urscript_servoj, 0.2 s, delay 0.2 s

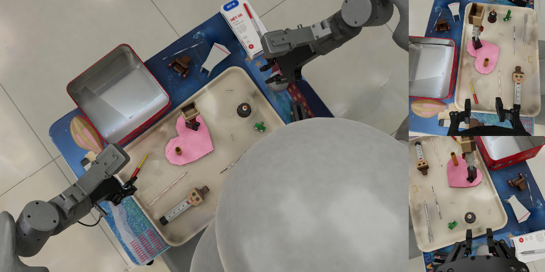R joints -23 53 -6 -106 5 12 57, 272 -219 187, 16 61 -78, 97 -26 -1, 22. L joints 8 56 23 -111 -6 22 -54, 275 158 206, 9 -60 -79, -99 -17 1, 39. Camera 107 74 1241, 13 -9 -99, -59 -81 0
servoj([-0.4009, 0.9231, -0.1050, -1.8507, 0.0802, 0.2041, 0.9910]) # right
rq_move(175) # right
servoj([0.1332, 0.9745, 0.4006, -1.9441, -0.1024, 0.3890, -0.9475]) # left
rq_move(113) # left

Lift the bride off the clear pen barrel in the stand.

servoj([-0.2914, 0.7728, -0.2201, -1.6581, 0.0834, -0.0064, 0.9916]) # right
rq_move(178) # right
servoj([-0.0248, 0.8108, 0.5189, -1.8129, -0.0714, 0.2749, -1.0389]) # left
rq_move(111) # left
